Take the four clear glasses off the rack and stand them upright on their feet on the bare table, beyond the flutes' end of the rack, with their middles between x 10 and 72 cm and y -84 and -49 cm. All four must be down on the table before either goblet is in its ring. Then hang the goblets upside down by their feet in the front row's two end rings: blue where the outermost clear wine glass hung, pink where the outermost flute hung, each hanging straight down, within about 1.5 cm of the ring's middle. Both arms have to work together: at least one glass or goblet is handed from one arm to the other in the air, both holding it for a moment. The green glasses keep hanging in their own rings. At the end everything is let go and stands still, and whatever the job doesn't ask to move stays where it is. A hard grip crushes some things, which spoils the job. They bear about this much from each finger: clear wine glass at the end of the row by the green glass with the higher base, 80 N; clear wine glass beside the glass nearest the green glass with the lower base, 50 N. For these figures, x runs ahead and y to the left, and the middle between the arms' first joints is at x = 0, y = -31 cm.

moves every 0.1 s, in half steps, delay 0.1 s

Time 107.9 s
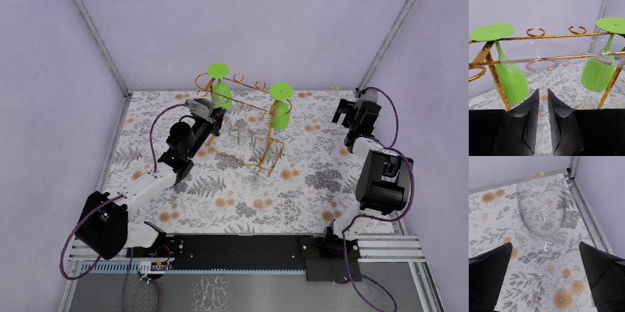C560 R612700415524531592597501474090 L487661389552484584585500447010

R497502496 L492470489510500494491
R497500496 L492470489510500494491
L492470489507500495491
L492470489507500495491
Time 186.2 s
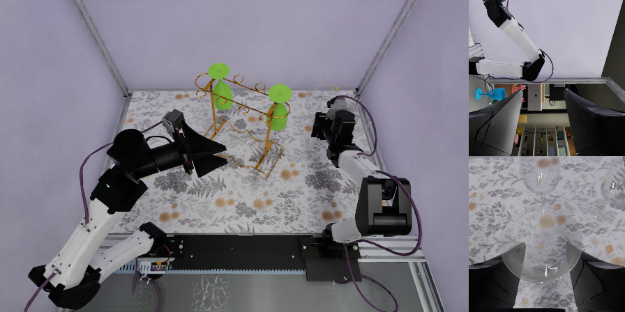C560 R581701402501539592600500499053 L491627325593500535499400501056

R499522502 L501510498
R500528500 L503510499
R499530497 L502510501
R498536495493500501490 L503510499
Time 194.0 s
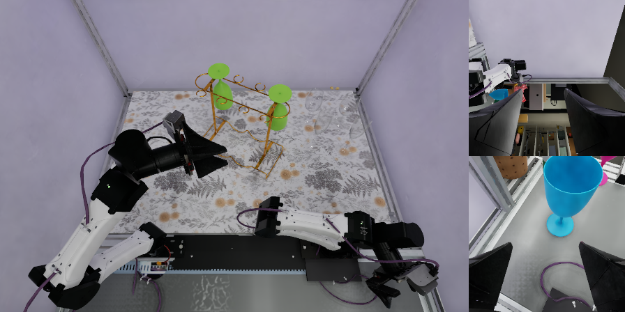C560 R611701251540530413409500458090 L491628325594501535501400501056

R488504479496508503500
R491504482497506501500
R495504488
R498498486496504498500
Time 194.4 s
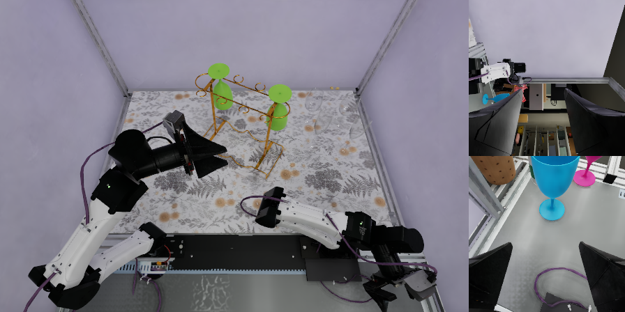C560 R609701248534529411407500464090 L491628325594501535501400501056

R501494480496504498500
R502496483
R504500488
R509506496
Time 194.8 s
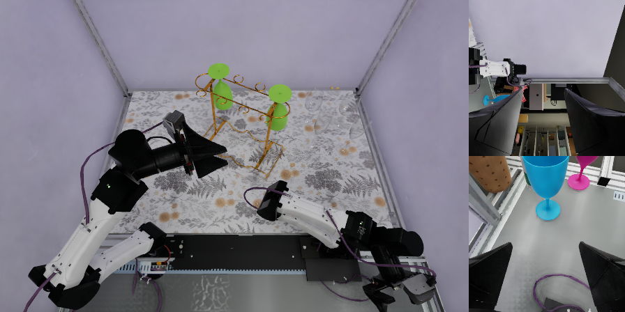C560 R608699246532527409406502467090 L491628325594501535501400501056

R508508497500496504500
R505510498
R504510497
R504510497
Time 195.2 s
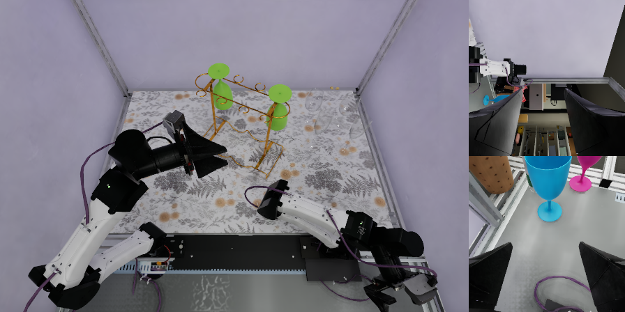C560 R608698246534527410406503466090 L491628325594501535501400501056

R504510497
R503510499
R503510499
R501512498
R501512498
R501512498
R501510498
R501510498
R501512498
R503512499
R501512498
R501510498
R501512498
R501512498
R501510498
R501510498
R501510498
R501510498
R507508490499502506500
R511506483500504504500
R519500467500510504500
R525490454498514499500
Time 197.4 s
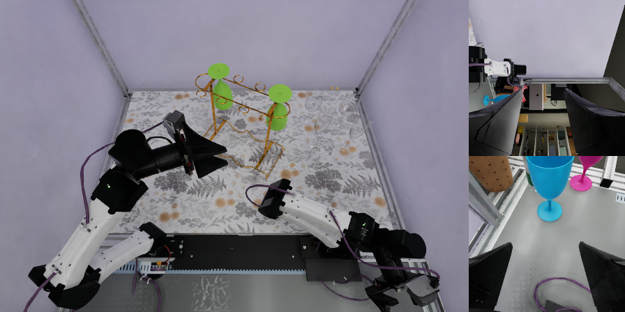C560 R609700244531529409405500467090 L491628325594501535501400501056

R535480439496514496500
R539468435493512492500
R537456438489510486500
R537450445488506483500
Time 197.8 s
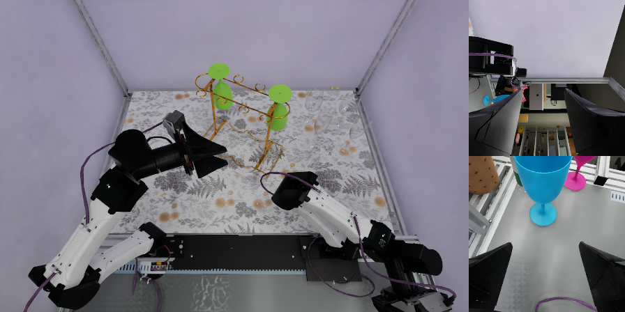C560 R612704236521534408403495476090 L491628325594501535501400501056

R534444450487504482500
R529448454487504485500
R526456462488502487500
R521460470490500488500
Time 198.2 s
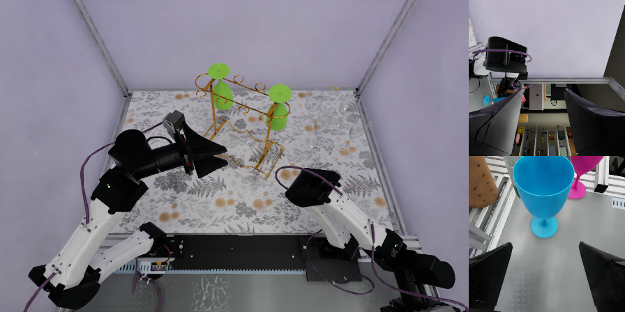C560 R615702230520531407402497478090 L491628325594501535501400501056

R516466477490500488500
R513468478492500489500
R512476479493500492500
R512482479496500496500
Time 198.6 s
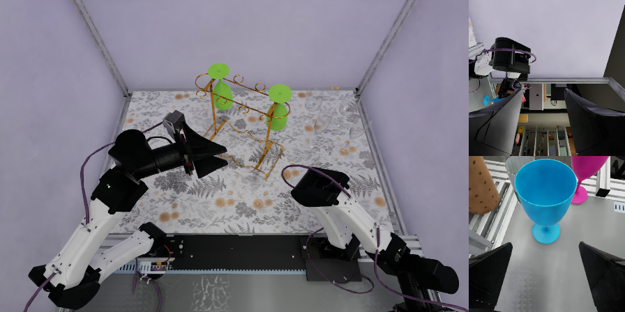C560 R616702227520530407402499479090 L491628325594501535501400501056

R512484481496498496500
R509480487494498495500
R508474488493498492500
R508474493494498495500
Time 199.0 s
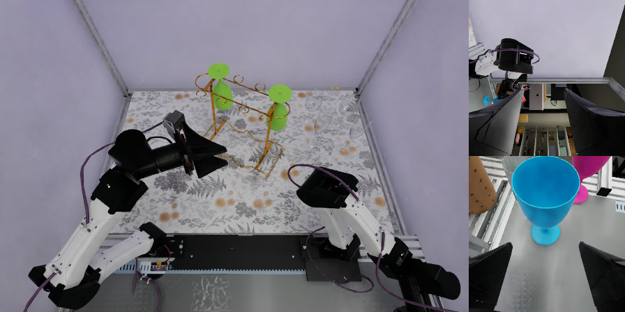C560 R617703226519532407402497479090 L491628325594501535501400501056

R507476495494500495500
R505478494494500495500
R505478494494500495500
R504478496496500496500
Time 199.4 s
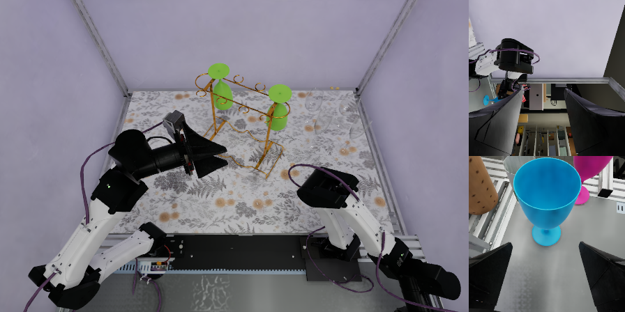C560 R617703226520531407402498478090 L491628325594501535501400501056

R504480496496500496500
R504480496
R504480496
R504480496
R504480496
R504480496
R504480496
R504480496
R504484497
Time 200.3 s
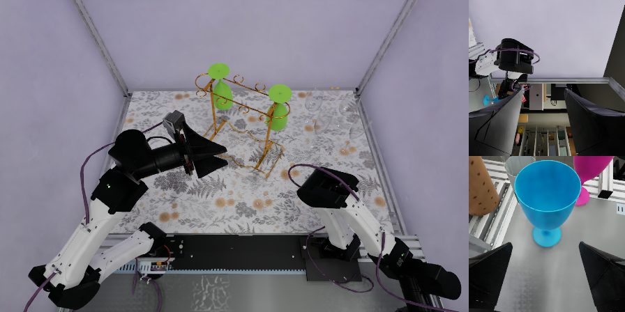C560 R617702225520530407402498478090 L491628325594501535501400501056

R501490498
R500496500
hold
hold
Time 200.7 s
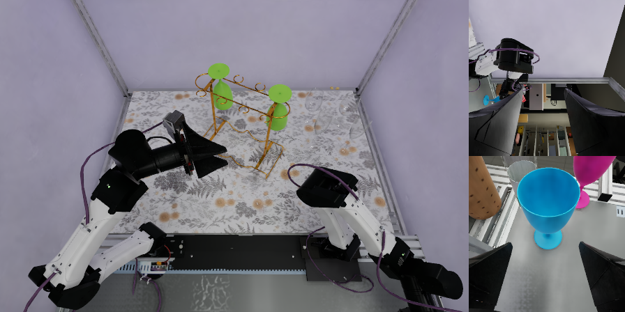C560 R618701225520529406402499478090 L491628325594501535501400501056

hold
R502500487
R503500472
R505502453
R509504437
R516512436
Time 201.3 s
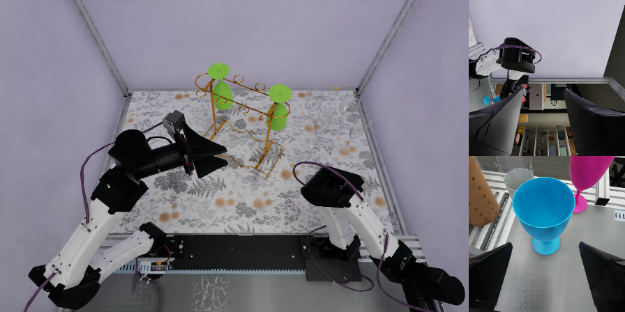C560 R617700219518529406402499481090 L491628325594501535501400501056

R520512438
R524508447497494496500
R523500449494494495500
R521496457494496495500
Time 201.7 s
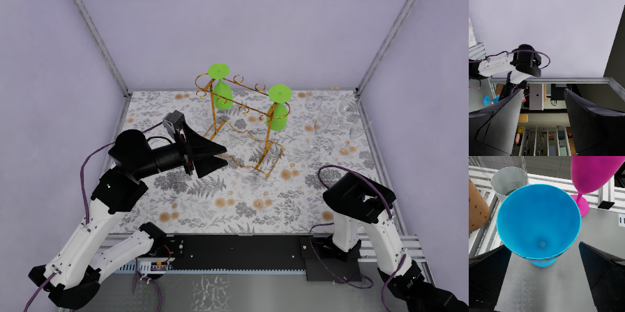C560 R619705211518532407402498480090 L491628325594501535501400501056

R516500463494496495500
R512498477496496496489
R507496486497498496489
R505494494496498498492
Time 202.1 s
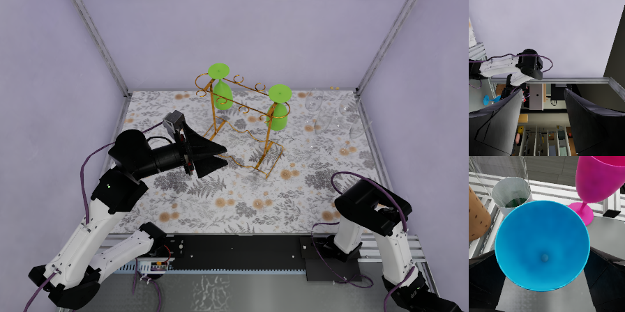C560 R620706207519530407402499479080 L491628325594501535501400501056

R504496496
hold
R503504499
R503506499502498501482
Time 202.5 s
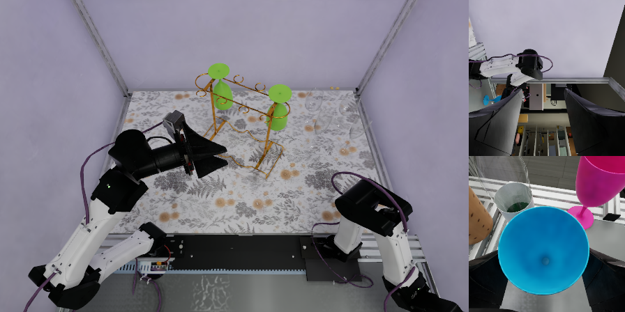C560 R620704206520528406402500479080 L491628325594501535501400501056

R502506501502498501482
R502506501502498501484
R500506500502498501485
R500506500502500501485
R500496504
R498486508
R497466519
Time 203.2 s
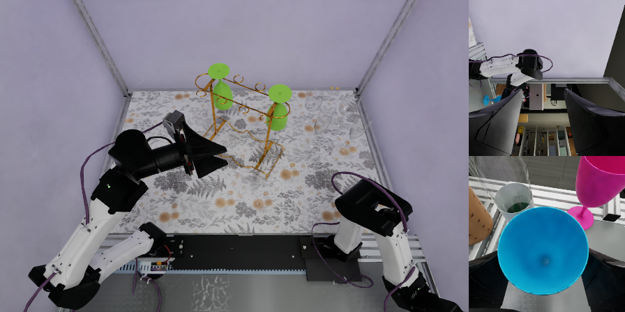C560 R620704206520529406402499479078 L491628325594501535501400501056

R494448526
R494446526
R492460525
R491492518507502504490
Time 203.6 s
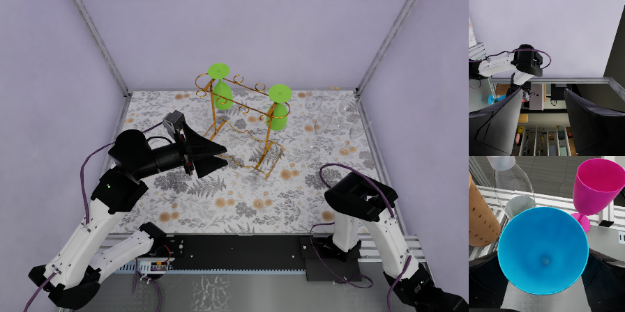C560 R620693208522524405402501478078 L491628325594501535501400501056

R490512515511502505490
R493518510509502504490
R495512506505502503490
R497504505
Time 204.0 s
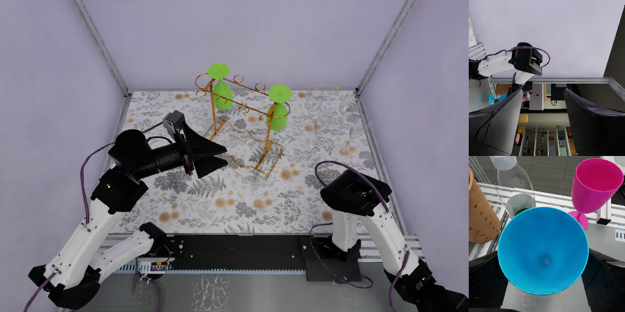C560 R620694210521528406403499478078 L491628325594501535501400501056

R497502505
R497502505
R498502504
R498502504
R498502504
R498502504
R498502504
R498502504
R496500503
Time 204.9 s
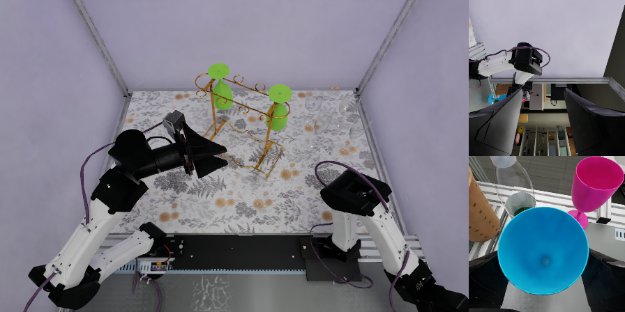C560 R620695210521529407403499478078 L491628325594501535501400501056

hold
hold
hold
hold
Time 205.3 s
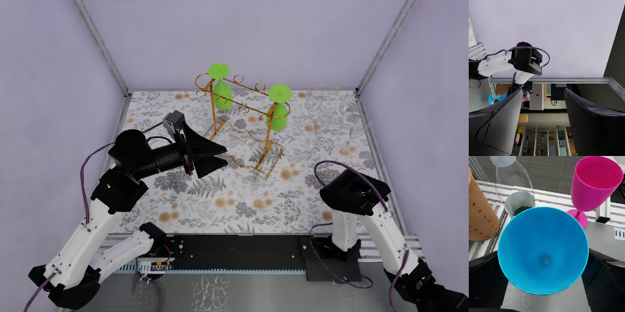C560 R619695210521529406402499478078 L491628325594501535501400501056

hold
R507490508500500500490
R513478518497496501490
R526472542493490505490
R531470563488484510490
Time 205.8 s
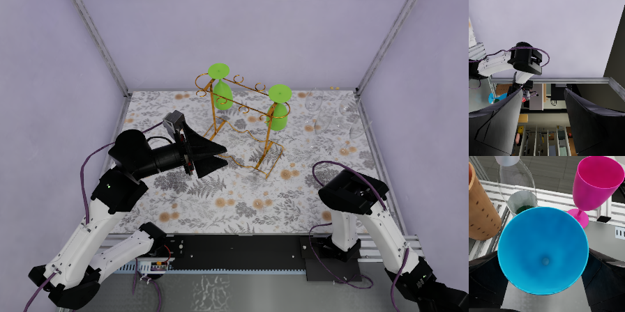C560 R621692213523528407403499476078 L491628325594501535501400501056

R526480560489486513490
R518496567491484518490
R512516571493484523490
R514526580491482527490
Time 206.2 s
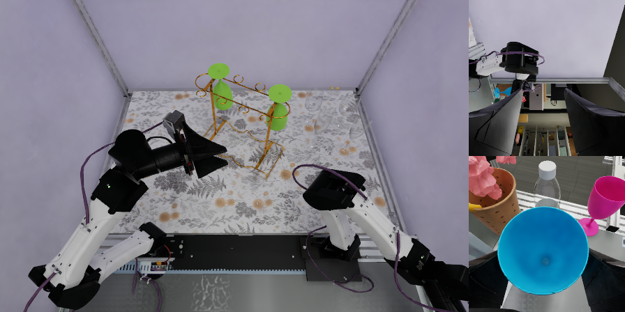C560 R628684223533519408406497466078 L491628325594501535501400501056

R507530562494486526490
R502528559490486524490
R500526563488486525490
R504526578485480526490
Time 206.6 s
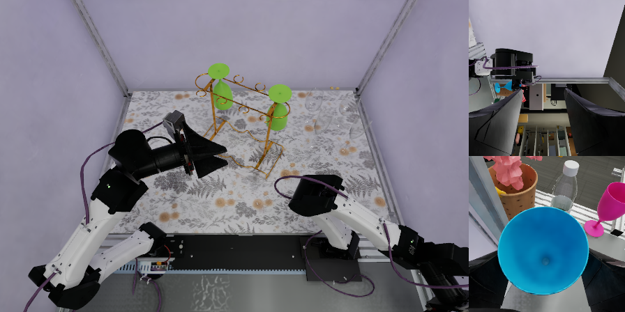C560 R631683235542515410411490456078 L491628325594501535501400501056

R507520589482474522490
R499522582481476524490
R493528572481480524490
R491528572481478524490
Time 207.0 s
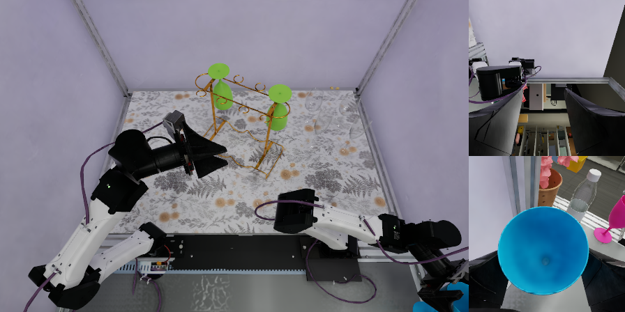C560 R634680250558507419420485442078 L491628325594501535501400501056

R492532574479476525490
R491534563479480523490
R490534564478476522490
R488532565476474521490
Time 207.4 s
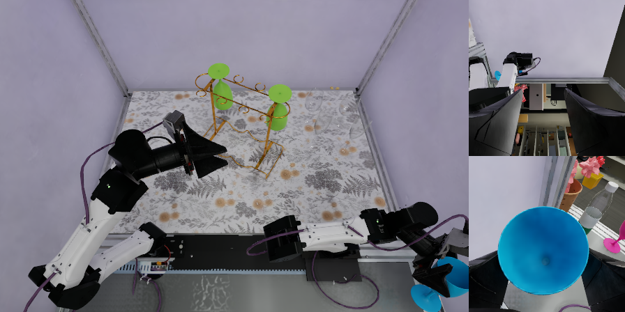C560 R635679263571502429431478431078 L491628325594501535501400501056

R489530553479480519490
R490528560478474518490
R491528563475472519490
R492526547478478518490
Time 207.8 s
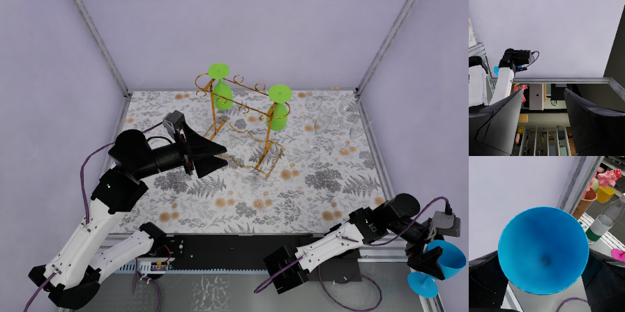C560 R634679274582498442444474422078 L491628325594501535501400501056

R494522557476472517490
R493520559474472516490
R491512576473462513490
R490508587474454512490
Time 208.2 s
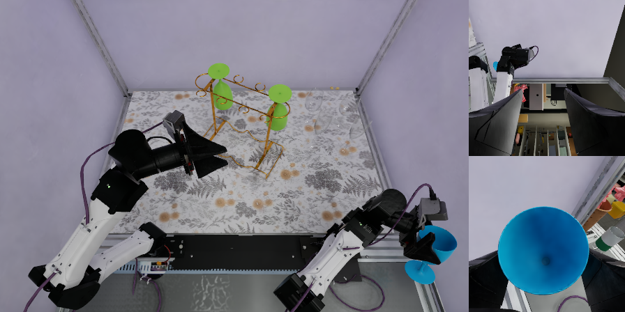C560 R633678286592497461462468413078 L491628325594501535501400501056

R487500581474456507490
R485490580475456505490
R491494554480472504490
R489486553481472502490
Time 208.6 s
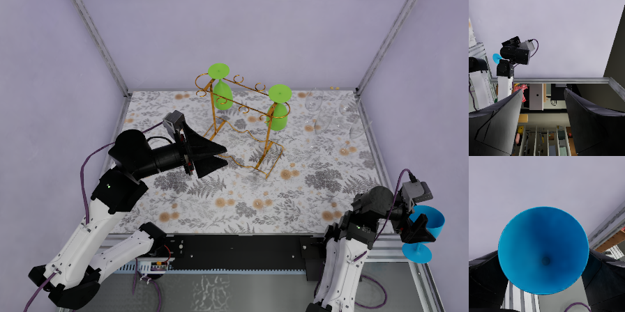C560 R630676299599496486486462409078 L491628325594501535501400501056

R487474558482468500490
R487476554485472499490
R483470565483464498490
R480470566481464497490
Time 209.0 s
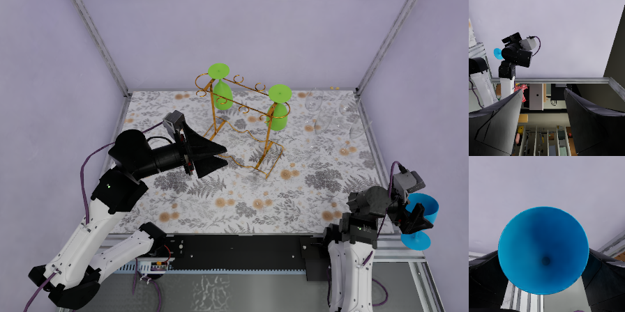C560 R628672306600495500498461408078 L491628325594501535501400501056

R483474556482470496490
R478472567483464494490
R473474572479462492490
R479480561481470493490
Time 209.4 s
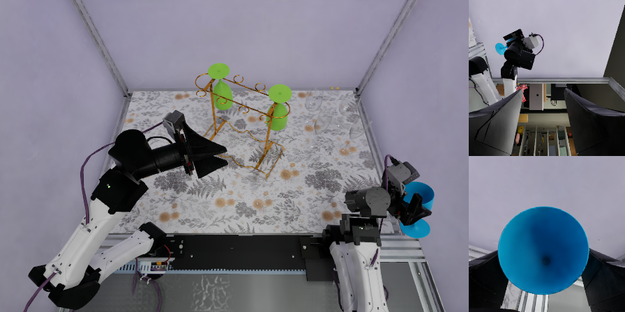C560 R624668314598493518514459410078 L491628325594501535501400501056

R471474568480464490490
R464472572482460487490
R470476561484466487490
R462472568483460485490
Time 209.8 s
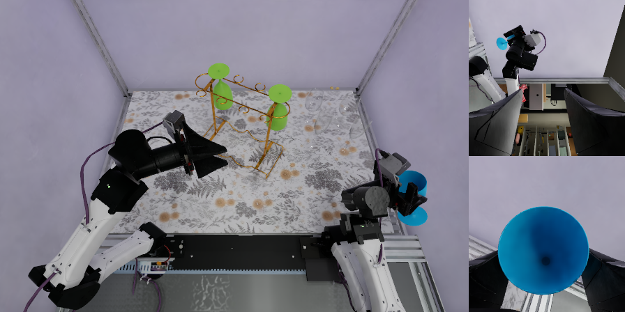C560 R619664322593492536529455415078 L491628325594501535501400501056

R457466572483456480490
R443460583485448477490
R433458590485442472490
R429458585487442469490
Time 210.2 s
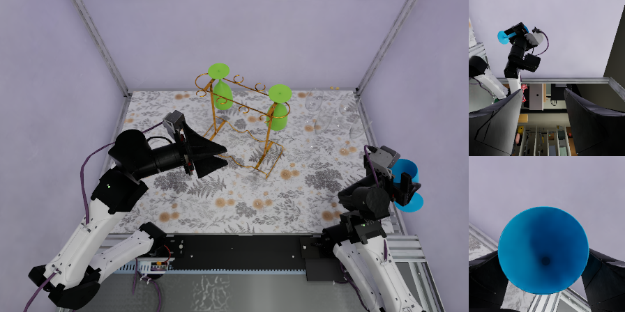C560 R613660330584489553542451423078 L491628325594501535501400501056

R426456577490442466490
R420454570494444463490
R415454567495444460490
R412454561497444456490
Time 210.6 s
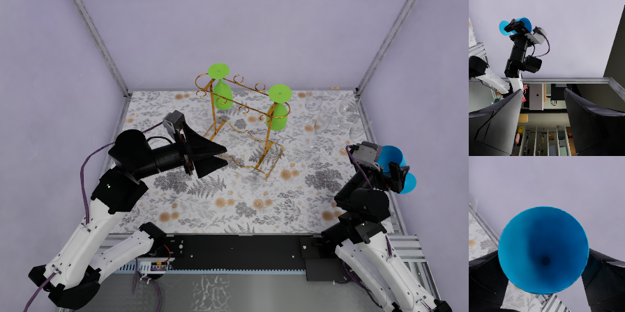C560 R604654338566482572554446436078 L491628325594501535501400501056

R409456557498446454490
R403456550501446453490
R397456545504446453490
R392454538504446453490
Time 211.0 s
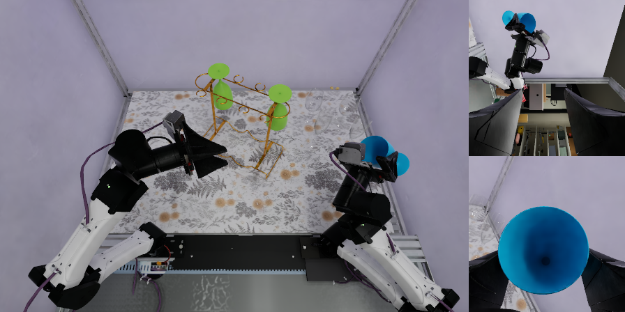C560 R594648343544472585560438449078 L491628325594501535501400501056

R390454532506446452490
R386454526506448452490
R383452520509448451490
R377456513509446451490
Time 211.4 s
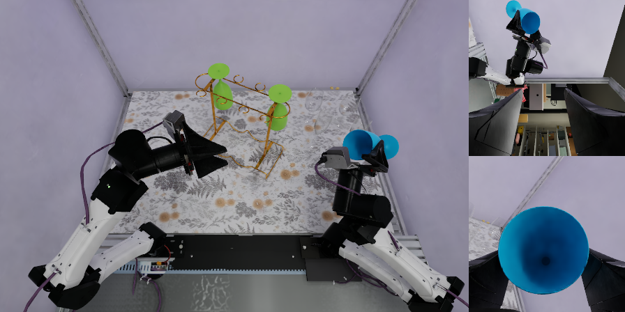C560 R581642345518464592561431461078 L491628325594501535501400501056

R375460509507446450490
R403474507505460458490
R398478503504462460490
R391482499504460457490
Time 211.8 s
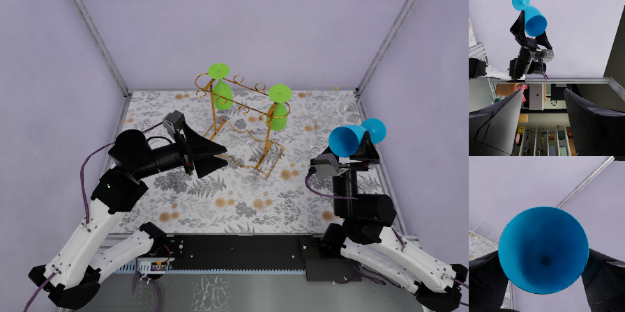C560 R570636345496460591559425470078 L491628325594501535501400501056

R402486500504464462490
R399484492504462462490
R397486487504460460490
R408490488504464464490
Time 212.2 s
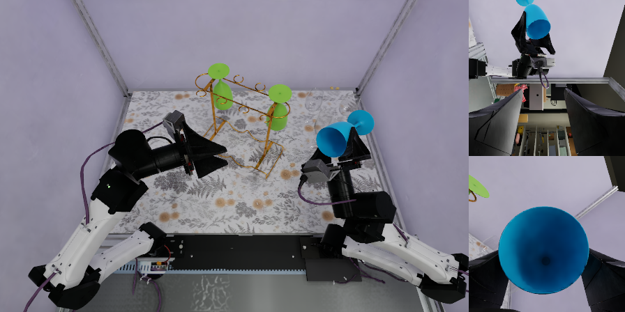C560 R559633344476460589554419478078 L491628325594501535501400501056

R397490482505460462490
R394496476504460460490
R405498480504464464490
R399496470504460464490
